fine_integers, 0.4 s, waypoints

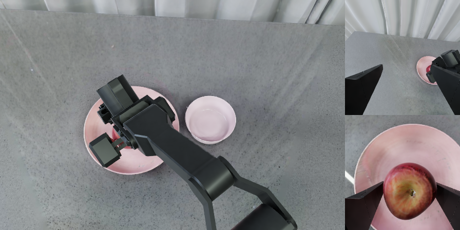R 462 41 50, 36 22 -91, 54 -84 1, 80. L 345 249 383, 77 0 -63, 0 -100 0, 86. Camera 159 -34 785, 42 -3 -91, -8 -100 0
46183,4082,5027,-28451,-8291,-6283,7978,34480,24929,38313,-28374,-50,-13454,8600

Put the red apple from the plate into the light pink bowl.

46120,4130,6157,-28412,-8304,-6263,6277,34484,24931,38331,-28366,-50,-13468,8600
